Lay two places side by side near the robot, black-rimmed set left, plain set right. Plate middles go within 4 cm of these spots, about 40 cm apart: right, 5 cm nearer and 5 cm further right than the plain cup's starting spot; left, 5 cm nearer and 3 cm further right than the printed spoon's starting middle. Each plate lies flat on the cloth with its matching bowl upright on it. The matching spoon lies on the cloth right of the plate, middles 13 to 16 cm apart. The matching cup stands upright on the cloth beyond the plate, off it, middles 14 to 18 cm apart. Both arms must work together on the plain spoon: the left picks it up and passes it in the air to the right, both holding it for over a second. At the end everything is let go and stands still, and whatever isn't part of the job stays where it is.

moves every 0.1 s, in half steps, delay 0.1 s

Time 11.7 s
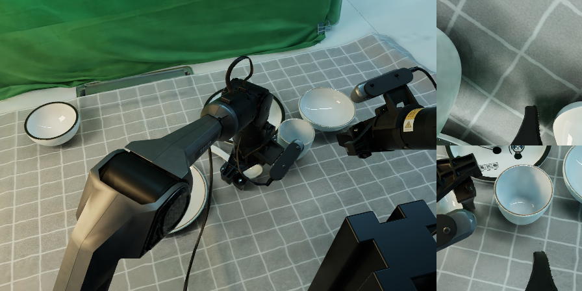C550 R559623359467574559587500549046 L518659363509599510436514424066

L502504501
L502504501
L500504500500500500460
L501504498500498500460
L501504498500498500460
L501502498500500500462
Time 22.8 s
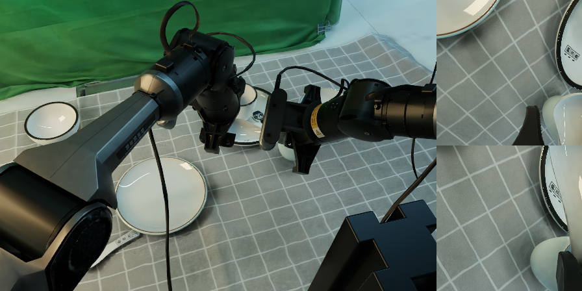C550 R533629361473582550520454586014 L506621362516592536525461588057

R628530441452540516490 L472538426499578572473
R625536436450544524490 L472542434501584575493
R614538438457546530490 L474538443499584574500
R603538439466546534490 L475534446498586576500
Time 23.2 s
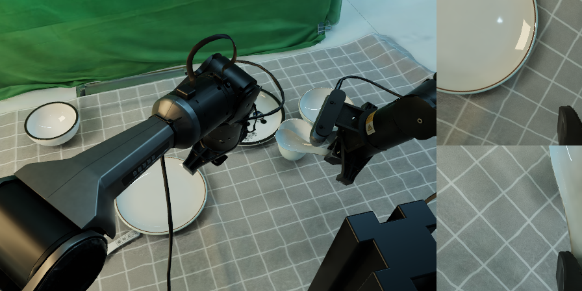C550 R554634353475590535546479586014 L502627350495594534572480566023

R594536444479546532490 L475532448496586576500
R586536451488544530490 L474532450494584575500
R585540453497544520490 L474532451493584573500
R585546454503544513490 L476532452492584575500
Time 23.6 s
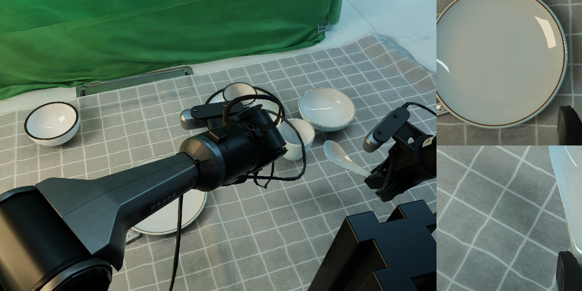C550 R572641345469589533572499570014 L499633342475589539596517522023

R567552460503536505490 L476534452490584574500
R550556468502524501490 L478534451490584574500
R530554481504514501490 L477540448487582571500
R520550493504506499490 L477544446485582571500
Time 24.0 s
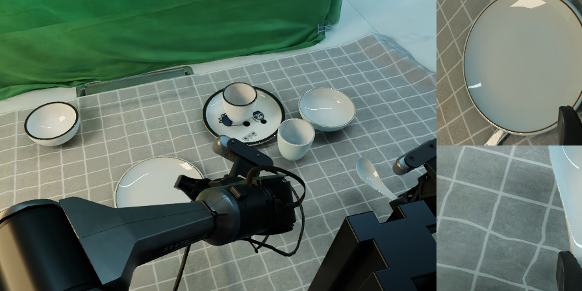C550 R583649339474588539584501554014 L495639334463579548584551480023

R507542498 L480544451486568558500
R502538499 L483544454489556547500
R500530500 L491528473495532526500
R498526499 L497516487499516512500
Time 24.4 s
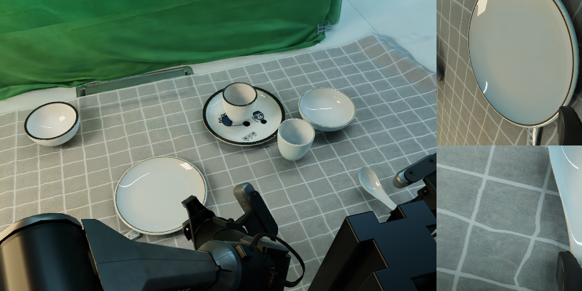C550 R586657338476587542586499552014 L491647325459570559544572445023

R496514499 L499506496501504504500
R497508497 L499504496
R493502496 L497506495
R493502496 L497506497
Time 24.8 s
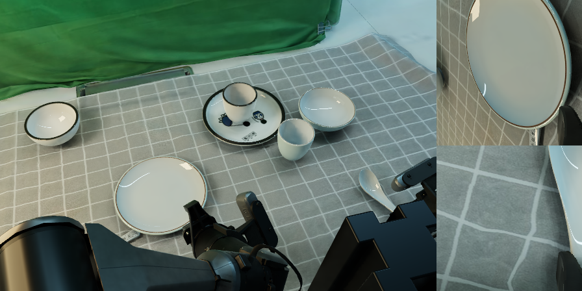C550 R587659339477587543586497551014 L491647324460569561539572443023

R493502496 L497504497
R493502496 L499502498
R493502496 L498502499
R495500497
